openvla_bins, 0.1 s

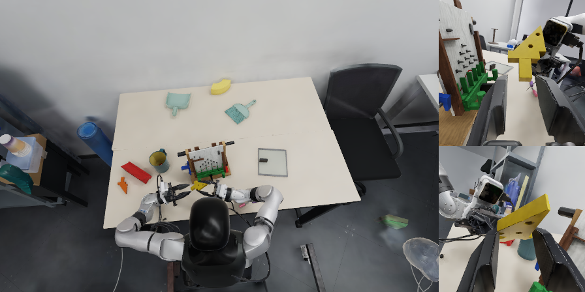R -83 170 984, -96 -26 -13, 23 -95 23, 32. L -134 181 996, 94 -33 0, 27 76 -59, 28. Camera 1110, -2 -48 -88

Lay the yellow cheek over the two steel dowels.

128 128 128 128 128 128 0 130 128 128 128 128 128 81
